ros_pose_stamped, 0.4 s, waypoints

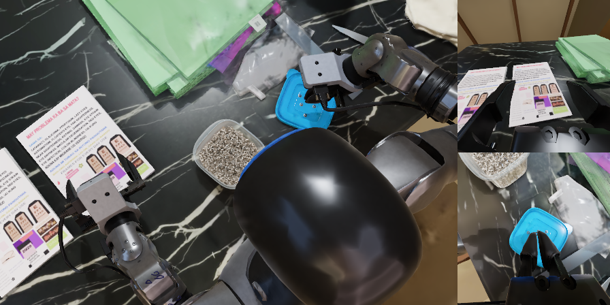R 184 -219 43, 24 52 -82, 88 -47 -4, 4. L 292 148 106, 93 -13 -34, -14 -99 -1, 82. Camera 21 96 914, 20 -16 -97, -63 -78 0
right_pose: {position: {x: 0.1840, y: -0.2186, z: 0.0429}, orientation: {x: -0.820, y: -0.486, z: -0.250, w: 0.172}}
right_gripper: {position: 0.0036}
left_pose: {position: {x: 0.2918, y: 0.1479, z: 0.1057}, orientation: {x: 0.816, y: -0.060, z: 0.574, w: 0.035}}
left_gripper: {position: 0.0818}

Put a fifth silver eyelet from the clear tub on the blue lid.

right_pose: {position: {x: 0.1892, y: -0.2392, z: 0.0172}, orientation: {x: -0.828, y: -0.470, z: -0.263, w: 0.159}}
right_gripper: {position: 0.0000}
left_pose: {position: {x: 0.2917, y: 0.1482, z: 0.1056}, orientation: {x: 0.816, y: -0.060, z: 0.574, w: 0.035}}
